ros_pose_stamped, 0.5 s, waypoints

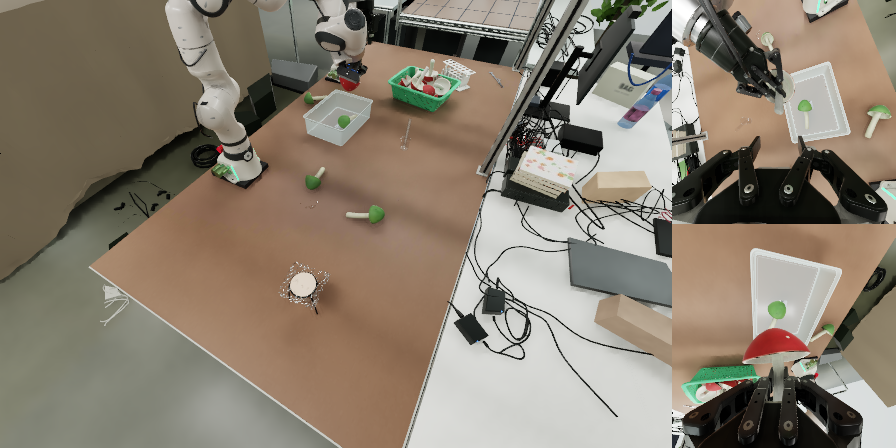R 287 -5 303, -29 57 -77, -96 -14 25, 18. L 289 100 393, 15 -29 -95, -93 27 -23, 65. Camera 851 -1144 874, -31 51 -80, 87 48 -2
right_pose: {position: {x: 0.2869, y: -0.0047, z: 0.3025}, orientation: {x: -0.686, y: 0.644, z: 0.318, w: 0.114}}
right_gripper: {position: 0.0181}
left_pose: {position: {x: 0.2892, y: 0.1001, z: 0.3927}, orientation: {x: 0.581, y: -0.797, z: 0.163, w: 0.025}}
left_gripper: {position: 0.0649}

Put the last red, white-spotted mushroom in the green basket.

right_pose: {position: {x: 0.2911, y: -0.0032, z: 0.2973}, orientation: {x: -0.678, y: 0.651, z: 0.320, w: 0.116}}
right_gripper: {position: 0.0000}
left_pose: {position: {x: 0.2806, y: 0.0668, z: 0.3961}, orientation: {x: 0.585, y: -0.793, z: 0.167, w: 0.032}}
